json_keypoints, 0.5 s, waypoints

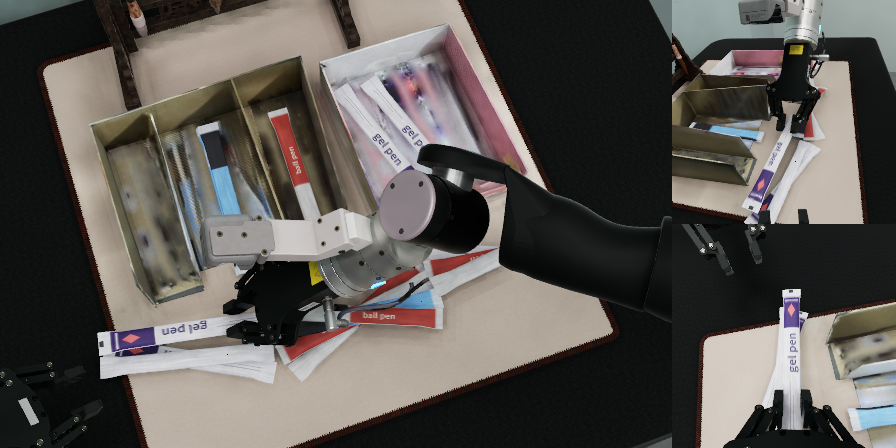R 417 80 77, 2 72 -69, 99 -12 -9, 17. L 381 232 114, 24 -82 -52, -96 -27 -3, 28. Camera 179 49 1000, 31 -9 -95, -28 -96 0
{"right": {"points": [414.3, -6.1, 160.4, 399.0, 82.5, 78.8, 435.6, 78.1, 75.5]}, "left": {"points": [352.1, 329.9, 176.8, 358.0, 225.6, 113.1, 404.2, 238.3, 114.6]}}

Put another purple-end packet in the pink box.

{"right": {"points": [408.5, -83.5, 219.7, 431.5, 4.4, 139.6, 460.7, -10.7, 138.2]}, "left": {"points": [421.1, 330.7, 136.6, 393.3, 238.6, 61.0, 440.7, 234.2, 64.0]}}
